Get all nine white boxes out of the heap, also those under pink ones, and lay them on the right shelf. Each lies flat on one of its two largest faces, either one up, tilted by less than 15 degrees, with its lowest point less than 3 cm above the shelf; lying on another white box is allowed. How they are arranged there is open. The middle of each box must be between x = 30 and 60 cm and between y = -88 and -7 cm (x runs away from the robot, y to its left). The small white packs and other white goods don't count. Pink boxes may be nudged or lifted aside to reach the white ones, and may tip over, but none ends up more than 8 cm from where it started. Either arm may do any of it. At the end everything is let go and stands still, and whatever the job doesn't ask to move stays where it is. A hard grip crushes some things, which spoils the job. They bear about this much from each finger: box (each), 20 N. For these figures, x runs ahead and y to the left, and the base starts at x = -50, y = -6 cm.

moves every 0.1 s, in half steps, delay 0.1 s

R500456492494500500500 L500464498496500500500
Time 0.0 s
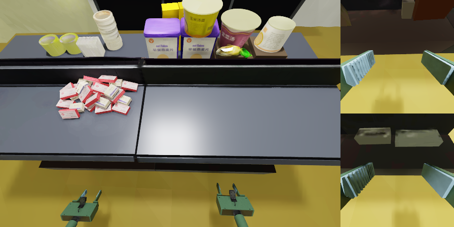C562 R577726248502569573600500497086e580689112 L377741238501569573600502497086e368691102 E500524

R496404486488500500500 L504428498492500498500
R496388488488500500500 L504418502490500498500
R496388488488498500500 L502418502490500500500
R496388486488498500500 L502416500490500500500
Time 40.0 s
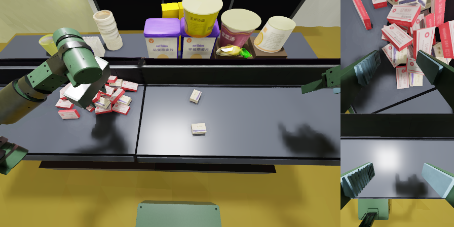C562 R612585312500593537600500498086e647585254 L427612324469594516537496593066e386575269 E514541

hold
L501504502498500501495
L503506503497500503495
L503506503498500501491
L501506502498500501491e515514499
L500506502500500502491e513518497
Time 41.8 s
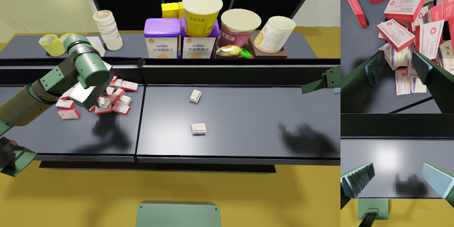C562 R612585312500593537600500498086e648585254 L427616325468594515538498593049e389580268 E514541

hold
L498504500
L496506501
L494506501
L496504501
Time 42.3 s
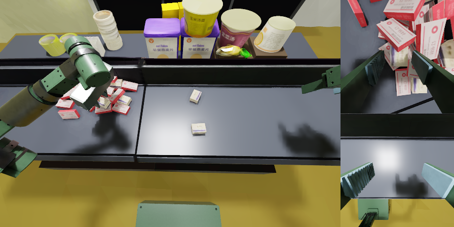C562 R612585312500593537600500498086e648585254 L427617325468594515538498593049e389580268 E514541

L498504501
L498508501
L498508501
L498508501
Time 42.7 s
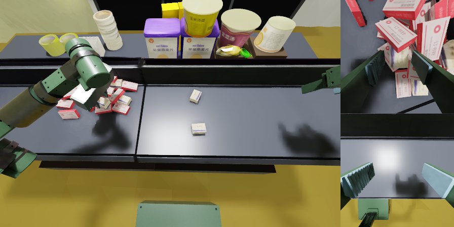C562 R612585312500593537600500498086e648585254 L426618325468594515538498593049e388581268 E514541

L498508501
L498508501
L496508501
L496508501
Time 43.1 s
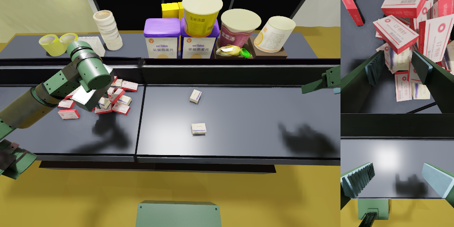C562 R612585312500593537600500498086e648585254 L426620325468594515538498593049e388582267 E514541

L498508501
L498504501
hold
hold
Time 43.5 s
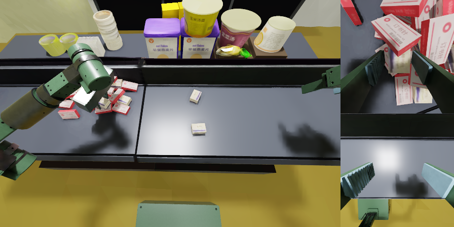C562 R612585312500593537600500498086e648585254 L425622326468594515538498593049e387582267 E514541

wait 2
L500500500498500500495
L500500500498500500495
L500498500500500498491
L500500500500500500491
L502500500500502500491
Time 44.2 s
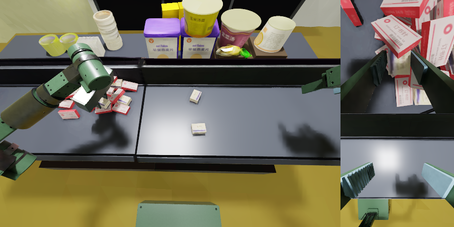C562 R612585312500593537600500498086e648585254 L425622326468594514538499593040e387582267 E514541

L500498500500500500491
L500500500500500500492
L500500500500500500495
L500498500500500500495
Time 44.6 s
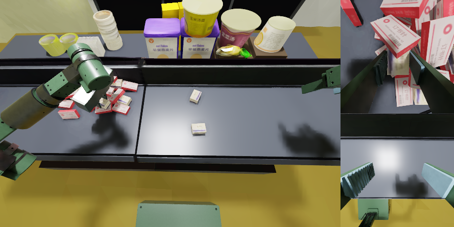C562 R612585312500593537600500498086e648585254 L425622326468594514538499593036e387582267 E514541

L502498499500500500505
hold
L505496497
L510492494
L517486490
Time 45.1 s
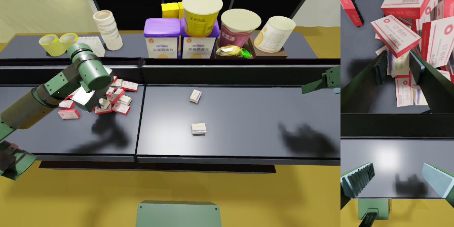C562 R612585312500593537600500498086e648585254 L425622325468594514538499593036e388582267 E514541

L524482487
L531476483
L538472478
L524440487
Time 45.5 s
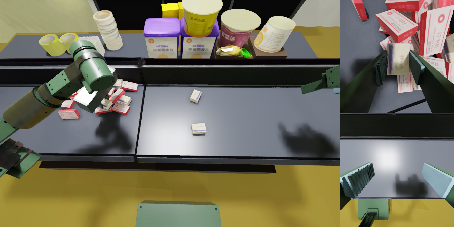C562 R612585312500593537600500498086e648585254 L430618322468594514537499593036e391581268 E514541

L507408496
L502440500
L498486501
hold
